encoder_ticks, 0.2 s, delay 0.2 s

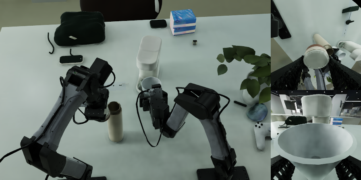R joints 47 119 39 73 42 4, 393 -35 93, 99 7 -8, 7 -100 2, 79. L joints -33 67 87 -94 0 -113, 162 177 262, 23 -15 -96, 95 -16 26, 64. Camera -509 113 1123, 66 -6 -75, -8 -100 0
2578,3404,2496,2884,2525,2091,79,1673,2805,3034,979,2051,764,64

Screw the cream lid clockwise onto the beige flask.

2585,3416,2525,2869,2541,2092,72,1671,2770,3031,967,2068,775,57
